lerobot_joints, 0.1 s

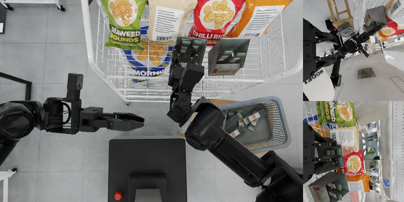R joints -18 -26 50 -99 -47 3 -61, 561 -140 109, 92 -19 -33, -23 -97 -7, 29. L joints -18 49 -35 -99 94 57 -43, 293 23 194, -10 -100 1, -27 4 96, 43. Camera 300 6 697, 11 -3 -99, -2 -100 3
{"right_j1.pos": -18.3, "right_j2.pos": -26.0, "right_j3.pos": 50.0, "right_j4.pos": -99.4, "right_j5.pos": -46.8, "right_j6.pos": 3.3, "right_j7.pos": -60.9, "right_grip.pos": 31, "left_j1.pos": -18.1, "left_j2.pos": 49.4, "left_j3.pos": -35.3, "left_j4.pos": -98.9, "left_j5.pos": 94.1, "left_j6.pos": 57.1, "left_j7.pos": -43.0, "left_grip.pos": 46}

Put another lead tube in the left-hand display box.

{"right_j1.pos": -18.3, "right_j2.pos": -26.0, "right_j3.pos": 50.0, "right_j4.pos": -99.4, "right_j5.pos": -46.8, "right_j6.pos": 3.3, "right_j7.pos": -60.9, "right_grip.pos": 47, "left_j1.pos": -18.1, "left_j2.pos": 49.4, "left_j3.pos": -35.3, "left_j4.pos": -98.9, "left_j5.pos": 94.1, "left_j6.pos": 57.1, "left_j7.pos": -43.0, "left_grip.pos": 46}
